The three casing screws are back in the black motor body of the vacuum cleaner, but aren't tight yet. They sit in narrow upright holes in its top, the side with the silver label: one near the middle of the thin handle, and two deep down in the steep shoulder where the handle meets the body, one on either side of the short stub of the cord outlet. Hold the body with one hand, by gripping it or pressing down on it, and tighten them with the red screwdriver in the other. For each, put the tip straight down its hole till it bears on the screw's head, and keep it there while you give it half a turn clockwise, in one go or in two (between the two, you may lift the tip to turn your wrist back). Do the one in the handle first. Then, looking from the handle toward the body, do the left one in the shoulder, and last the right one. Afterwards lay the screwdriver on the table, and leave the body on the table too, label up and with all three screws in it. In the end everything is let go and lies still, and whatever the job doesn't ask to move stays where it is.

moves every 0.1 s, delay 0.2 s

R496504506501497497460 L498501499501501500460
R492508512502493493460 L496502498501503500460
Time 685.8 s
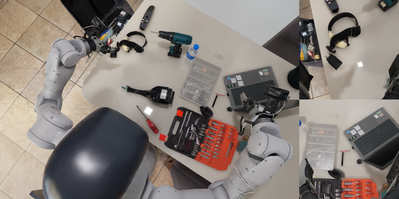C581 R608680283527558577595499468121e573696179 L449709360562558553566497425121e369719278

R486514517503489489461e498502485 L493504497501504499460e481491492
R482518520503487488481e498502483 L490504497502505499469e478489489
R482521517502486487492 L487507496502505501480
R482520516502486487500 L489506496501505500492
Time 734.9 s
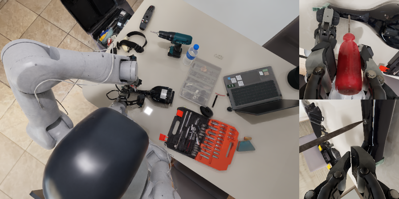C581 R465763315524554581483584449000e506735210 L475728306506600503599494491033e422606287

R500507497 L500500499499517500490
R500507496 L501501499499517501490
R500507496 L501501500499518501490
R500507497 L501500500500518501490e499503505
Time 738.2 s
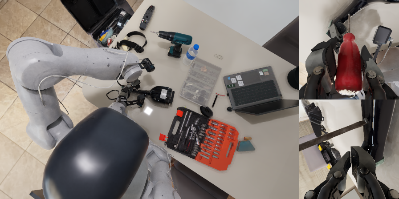C581 R465763315524554581483584449000e506735210 L477727307503600498556497417033e423608289

R500507496 L500501499500504501490
R500507496 L501502500500503500490
R500507497
R500507497
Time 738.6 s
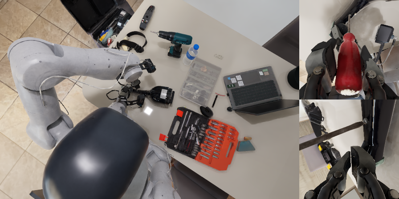C581 R465763315524554581483584449000e506735210 L477727308502600499550498413033e424608289

R500507496
R500507496
R500507497
R500507497
R500507496
R500507496
R500507497 L500500499500504500490
R500507497 L501499498500508500490
R500507496 L501499498500514501490
R500507496 L502499498501518501490
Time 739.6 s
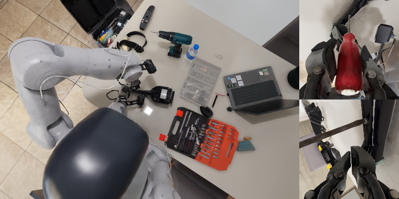C581 R465763315524554581483584449000e506735210 L477728307503600499546498411033e424608289

R500507497 L501500498501519501490
R500507497 L501500498501519501490
R500507496 L501500499501518501490
R500507496 L500500498502518501490
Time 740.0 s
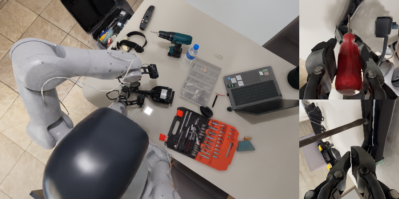C581 R465763315524554581483584449000e506735210 L477727307501600499522499402033e425608289

R500507497 L500500498502519501490e498502504
R500507497 L500500498502519501490e497502505
R500507496 L500501498501519500490
R500507496 L500501498501519500490
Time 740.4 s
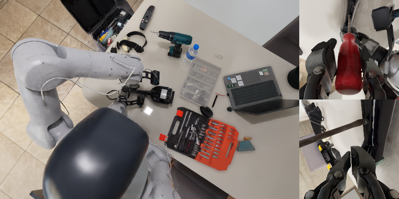C581 R465763315524554581483584449000e506735210 L478727306500600501494501400033e425608289

R500507497 L499500498501518501490
R500507497 L499500497501519501490
R500507496 L498500497501519500490
R500507496 L498500498501519500490
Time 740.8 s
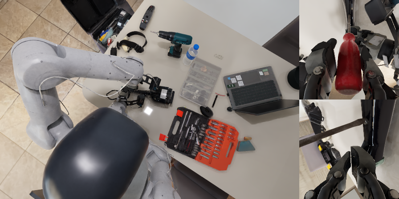C581 R465763315524554581483584449000e506735210 L478728305500600503466502406033e425608290

R500507497 L498500498501519500490
R500507497 L498500498501518500490e490504509
R500507496 L498500499500518500490e489505510
R500507496 L498500499500518500490
